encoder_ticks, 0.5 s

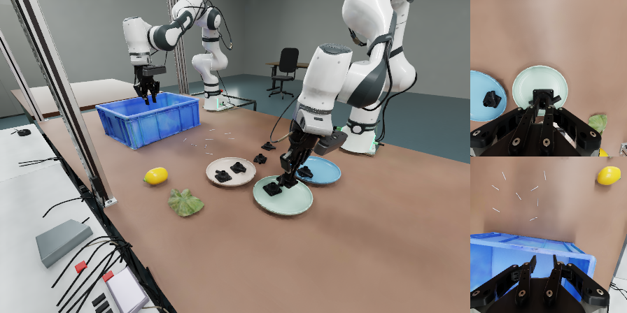R joints 56 26 -43 -101 21 117 -97, 603 -315 217, -1 1 -100, 97 23 -1, 44. L joints -15 17 11 -124 -18 142 -73, 578 468 118, 5 -15 -99, 99 -14 7, 18. Camera 1082 696 479, -64 -59 -49, -67 74 0
2690,2344,1556,902,2284,3383,948,44,1873,2241,2174,642,1845,3664,1220,18

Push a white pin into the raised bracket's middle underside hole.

2737,2368,1586,900,2284,3413,1014,42,1917,2148,2130,556,1705,3687,1431,0
